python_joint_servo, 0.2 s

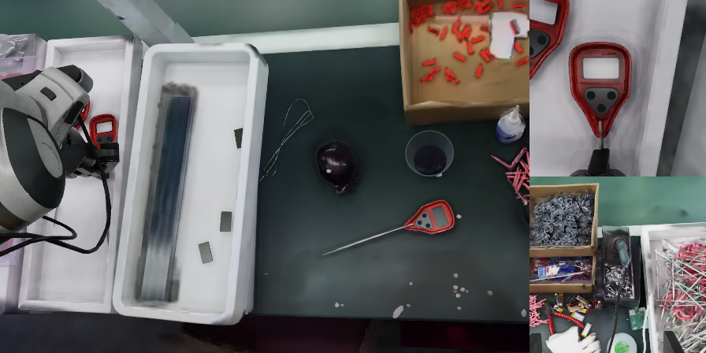R joints -2 -64 -10 -162 -6 128 -5, 353 -369 404, 49 0 -87, -3 -100 -2, 89. L joints 7 13 19 -135 -7 146 23, 458 532 107, 0 0 -100, 13 -99 0, 2. Camera 261 51 985, 20 25 -95, 4 -97 -25
right.servo_j([-0.034, -1.111, -0.179, -2.832, -0.105, 2.233, -0.093])
right.gripper.move(0.089)
left.servo_j([0.123, 0.218, 0.327, -2.353, -0.116, 2.549, 0.399])
left.gripper.move(0.002)

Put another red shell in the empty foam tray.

pass
